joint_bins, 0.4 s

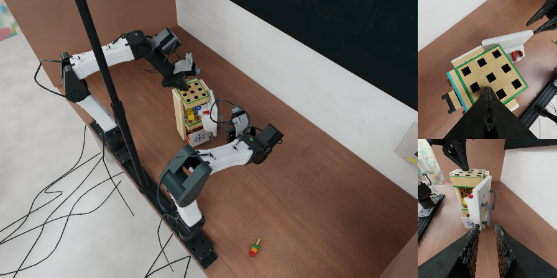R joints -2 85 58 -29 -70 -56, 323 -101 235, 23 93 -30, 97 -23 4, 25. L joints -16 77 83 -65 16 23, 294 117 286, 40 -40 -82, -70 -71 0, 0. Camera -168 -549 1070, 38 44 -81, 76 -65 0

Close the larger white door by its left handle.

130 139 115 162 128 139 69 128 128 128 128 128 128 0
